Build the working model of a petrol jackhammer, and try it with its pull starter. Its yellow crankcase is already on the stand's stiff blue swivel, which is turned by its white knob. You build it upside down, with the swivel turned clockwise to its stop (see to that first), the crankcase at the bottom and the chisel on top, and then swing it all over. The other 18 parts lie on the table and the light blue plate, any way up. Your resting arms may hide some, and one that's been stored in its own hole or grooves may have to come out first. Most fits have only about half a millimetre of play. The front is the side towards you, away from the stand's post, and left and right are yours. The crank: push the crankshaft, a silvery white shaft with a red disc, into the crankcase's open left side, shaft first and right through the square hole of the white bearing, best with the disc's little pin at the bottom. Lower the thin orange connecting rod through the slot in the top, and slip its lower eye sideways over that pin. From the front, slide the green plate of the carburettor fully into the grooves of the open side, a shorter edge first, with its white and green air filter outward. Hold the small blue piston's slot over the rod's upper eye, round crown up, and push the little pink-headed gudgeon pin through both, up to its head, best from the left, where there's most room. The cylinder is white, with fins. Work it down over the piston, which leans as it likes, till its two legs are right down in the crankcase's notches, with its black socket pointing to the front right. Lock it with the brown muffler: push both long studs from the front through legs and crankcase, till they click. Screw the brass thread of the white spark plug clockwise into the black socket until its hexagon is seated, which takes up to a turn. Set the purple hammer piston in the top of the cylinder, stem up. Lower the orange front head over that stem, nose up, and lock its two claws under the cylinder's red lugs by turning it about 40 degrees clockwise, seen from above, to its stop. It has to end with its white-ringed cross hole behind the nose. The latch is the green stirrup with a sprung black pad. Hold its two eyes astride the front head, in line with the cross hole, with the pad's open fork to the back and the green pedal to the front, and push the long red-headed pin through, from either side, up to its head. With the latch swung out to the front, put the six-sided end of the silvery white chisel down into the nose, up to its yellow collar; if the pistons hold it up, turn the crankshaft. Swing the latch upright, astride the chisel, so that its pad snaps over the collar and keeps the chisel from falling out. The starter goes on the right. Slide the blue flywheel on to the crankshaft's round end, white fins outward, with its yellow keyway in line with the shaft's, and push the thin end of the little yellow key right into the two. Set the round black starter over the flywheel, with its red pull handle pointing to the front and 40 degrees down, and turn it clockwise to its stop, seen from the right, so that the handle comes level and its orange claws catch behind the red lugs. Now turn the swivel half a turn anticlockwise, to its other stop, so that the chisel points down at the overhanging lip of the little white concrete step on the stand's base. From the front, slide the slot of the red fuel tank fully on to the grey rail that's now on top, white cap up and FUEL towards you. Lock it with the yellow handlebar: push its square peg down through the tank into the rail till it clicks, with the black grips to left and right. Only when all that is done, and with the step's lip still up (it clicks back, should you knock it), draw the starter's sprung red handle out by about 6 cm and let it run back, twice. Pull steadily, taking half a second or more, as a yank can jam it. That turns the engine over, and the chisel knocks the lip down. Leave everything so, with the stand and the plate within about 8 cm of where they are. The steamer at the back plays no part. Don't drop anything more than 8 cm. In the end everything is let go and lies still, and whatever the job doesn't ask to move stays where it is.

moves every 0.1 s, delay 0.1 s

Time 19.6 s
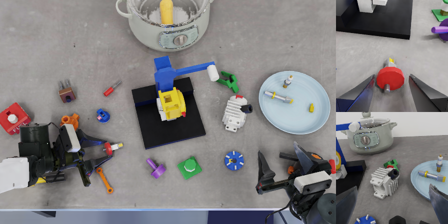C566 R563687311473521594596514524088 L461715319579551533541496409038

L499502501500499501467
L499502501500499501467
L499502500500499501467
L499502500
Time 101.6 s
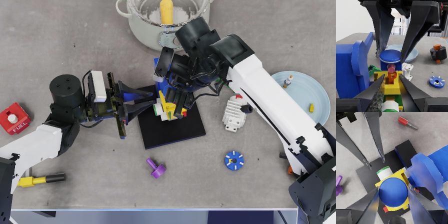C566 R501676341457589515529498596035 L491677338597511524524499403018

hold
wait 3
L506501501500500498500
L510503502
L510503502499500498500
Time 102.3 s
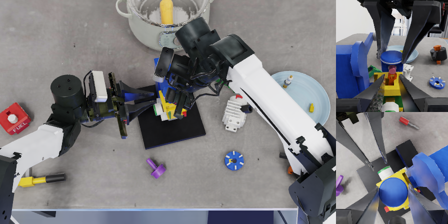C566 R501676341456589514528498596035 L493678338597510524524499403018

L508501503
L508500503
L508501502
L506501501
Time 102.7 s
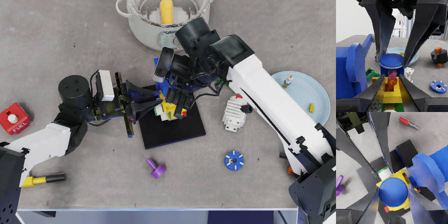C566 R501676341456589514528498596035 L497678339597509523524498403018

L505502501
L506501502
L504502501
L502501501
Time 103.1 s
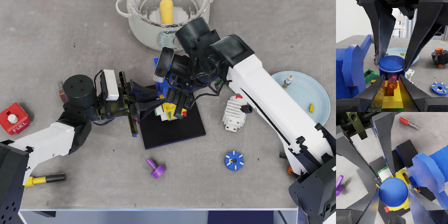C566 R501676341456589514528498596035 L498678340597509523524498403018

L500501501500500500482
L500501500500500500482
L500501500500500500492
L500501500500499500492
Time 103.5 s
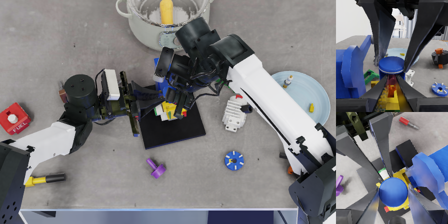C566 R501676341456589514528498596035 L499678340597508523524498403009

L500501500500500500492
hold
hold
hold
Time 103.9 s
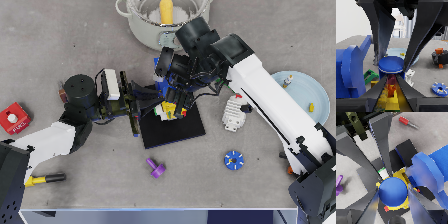C566 R501676341457589514529498596035 L499678340597508523524498403009

hold
L495501499
L491501498
L490502497
L493501497
L494501497
L493501497
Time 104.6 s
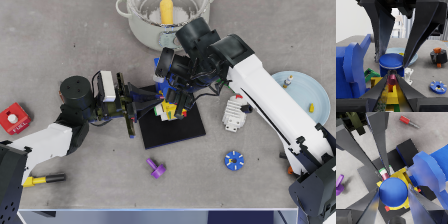C566 R501676341457589514528499596035 L496678339597508523523498403009

L492501497
L492501497
L495499497
L498497498
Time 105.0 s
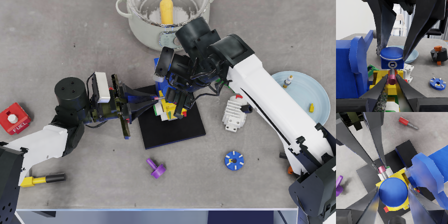C566 R501676341456589515529498596035 L493679339597509524524497403009

L500497498
L500498498
L500498498
L500498498
L500498499
hold
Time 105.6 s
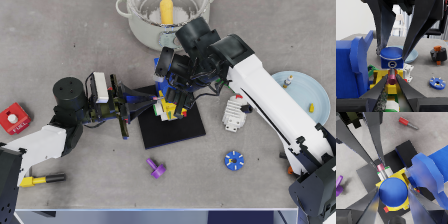C566 R501676341456589515528498596035 L493679339597509523524497403009

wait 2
L501503500499500500492
R500501500500500501490 L501506500499500501492
L501509499498500501492
R499501500500500502490 L501511499498500502492
L502511500498500502492
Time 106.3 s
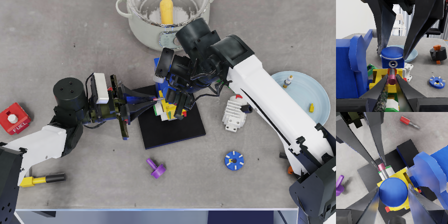C566 R501676341456589514528499596035 L493680339597509523523497403009

R500501501501501502490 L502511500
L502508500
L501504501
L501501501
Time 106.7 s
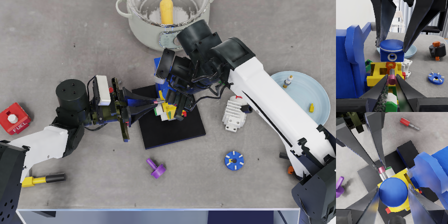C566 R501676340455588515529499596035 L493683338597511522523496403009

L501501501
L501502501
L501502501
hold
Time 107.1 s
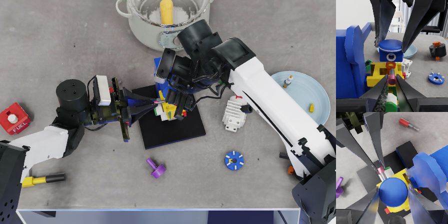C566 R501676341454588515529499596035 L493683338597511523523496403009

hold
hold
hold
R500501500500501500490
R500502500
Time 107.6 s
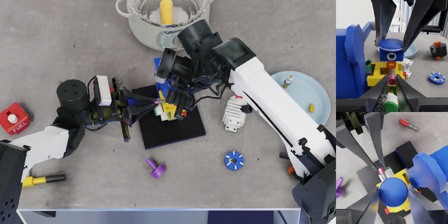C566 R501676341454588515529499596035 L493683338597511523524496403009

R500503500
R500504500
R500504500
R500502500
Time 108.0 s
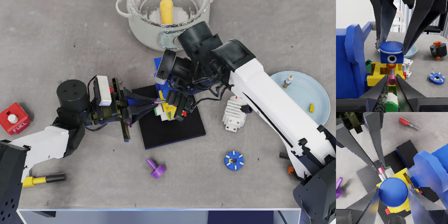C566 R501678341454588515530499595035 L493683338597511523524496403009

hold
hold
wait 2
R500503500
R500506500
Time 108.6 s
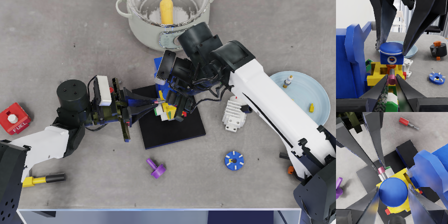C566 R501678341454588515530499595035 L493683338597511523524496403009

R500508501
R500507500
R500504500
hold
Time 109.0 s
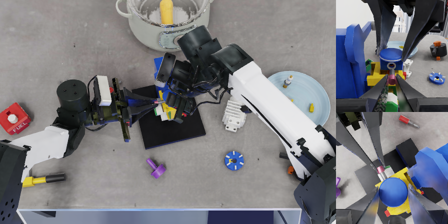C566 R501681341454588516530499595035 L493683338597511523524496403009

hold
hold
R500501500 L501500501
hold
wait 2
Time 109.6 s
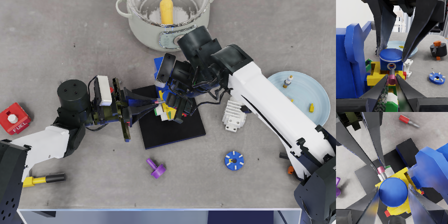C566 R501681341454588516530499595035 L494683339597511523524496403009

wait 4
L502499500
L503499500500501501492
L503499500
L503500500
L503500500
L504500500
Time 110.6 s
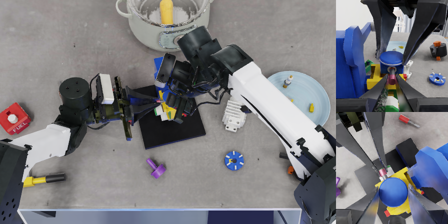C566 R501681341454588516530499595035 L495683339597512522523496403009

L505501501
L507501501
L508500501
L508500501
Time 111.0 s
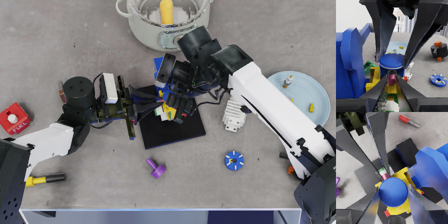C566 R501681341455588516530499595035 L497683339597512522523497403009

L508500501
L505500500
L502500500
hold
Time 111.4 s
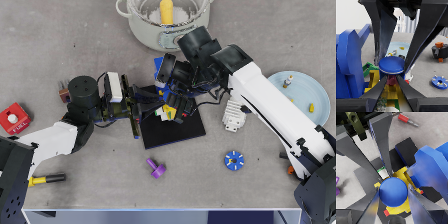C566 R501681341455588516530498595035 L499683340597512523523497403009

hold
L501500500500500500514
L501500500500500500506
hold
hold
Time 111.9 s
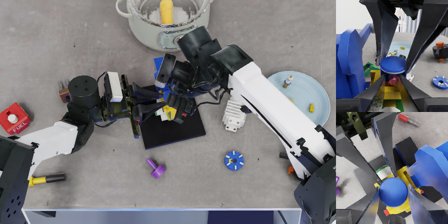C566 R501681341455588516530498595035 L499683340597512523523497403016

hold
hold
R499500499 L495499499
L490499498
L487499497
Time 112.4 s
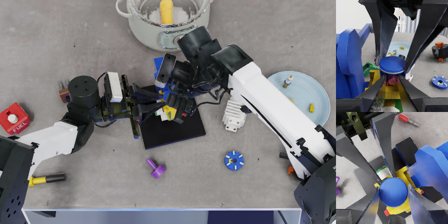C566 R501681341453587515530499596035 L498683340597512522523496403015

R503501500 L490499498
R503501500 L492499498
R503501500 L491499498
R503501501 L490499498
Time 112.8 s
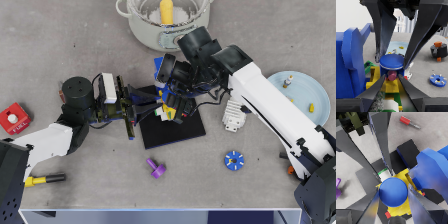C566 R501681341453587515530499596035 L496683339597512522523496403015

R502501500 L490499498
R502501500 L490500498
R502500500500500499514 L492500499
R501500500500500499514 L495500500
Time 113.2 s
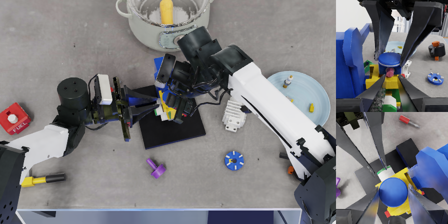C566 R501681341454587516530499595035 L493682338597512522523496403015

R501500500500500499512 L497500500
L498499499
L498499500
L498500500
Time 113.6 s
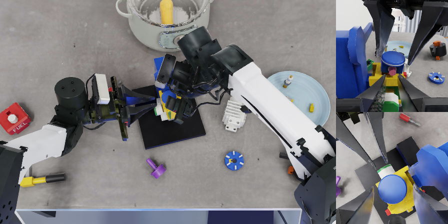C566 R501681340455588515530499595047 L492682339597512522523496403015

L498500500
hold
hold
hold
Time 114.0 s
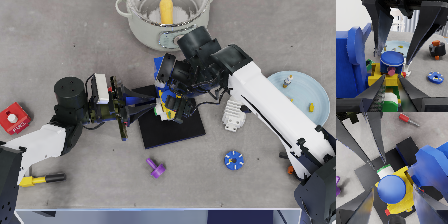C566 R501681341455588516530499595047 L492682339597512523523496403015

hold
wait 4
R509486498 L493490496500496501540
R518472495 L486479491500493501540
R530472493497502499500 L482475490500490501540
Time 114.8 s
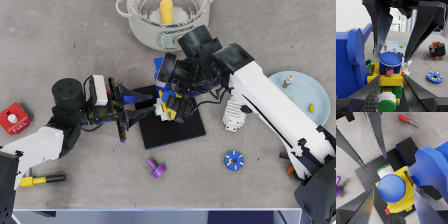C566 R504677341455588516531498595047 L490678336596512525525497403047

R536480492495503498500 L482480490499490501533
R539490491492503497500 L482484490498489501521
R527493492494501499500 L488489494498492501508
R527498493494503500500 L487491493498492500500
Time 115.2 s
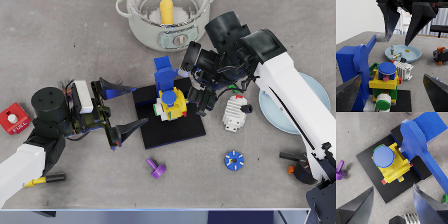C566 R516671339458590513536503593047 L484670332592513536537499407080

R531502495492505501500 L484492489498491500500
R540505496490507500500 L482487486499490500500
R526504495492504501500 L487491493499493500500
R523508497492504502500 L486495492498492500500
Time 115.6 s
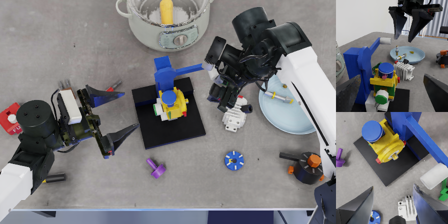C566 R528672339460591509543510590047 L479666326589513544544498410080

R526513500490507504500 L483497487498490500500
R532517503489509504500 L482493485499489500500
R530519503489509504500 L483496488499490500500
R529519503490509505500 L485500489498491500500
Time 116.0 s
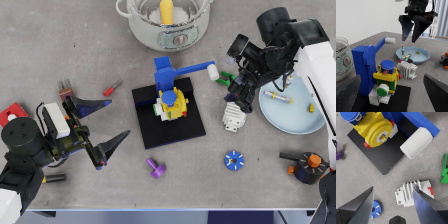C566 R537676341457590504551520583047 L474664321584513552553498415080

R526517503491509506500 L487501491498492500500
R527517502491510507500 L489500494499493500500
R528518502491511507500 L491501495499494500500
R525516501492509506500 L493501497500496499500
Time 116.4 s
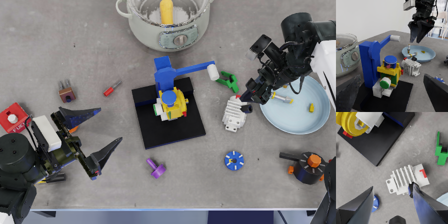C566 R549683343452588500561532573047 L469664317580514559559497420080

R523515500493509507500 L496500499
R520514499493509507500 L498498501
R519514499494508507500 L499497501
R513510498495506506500 L499497502
